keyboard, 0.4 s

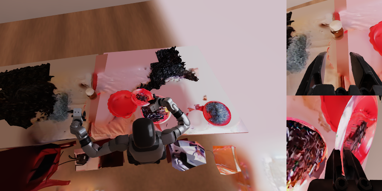R 25 1037 501, -69 65 31, -43 -72 55, 3. L -452 969 400, -12 51 85, 98 21 1, 36. Camera 1223, -2 88 47, 100 2 0

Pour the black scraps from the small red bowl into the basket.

R> a108 f53 s39 k6 q2 x3
